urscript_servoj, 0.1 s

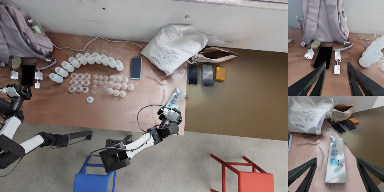R joints -62 86 41 9 -32 -20, 265 -532 131, 79 -36 -50, -41 -91 -1, 98. L joints 42 77 27 23 31 14, 326 406 137, 91 13 -38, 15 -99 1, 52. Camera 170 -366 1115, 16 2 -99, 10 -100 0
servoj([-1.0753, 1.5005, 0.7105, 0.1627, -0.5504, -0.3537]) # right
rq_move(1) # right
servoj([0.7326, 1.3431, 0.4743, 0.4043, 0.5387, 0.2398]) # left
rq_move(120) # left

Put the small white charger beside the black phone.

halt
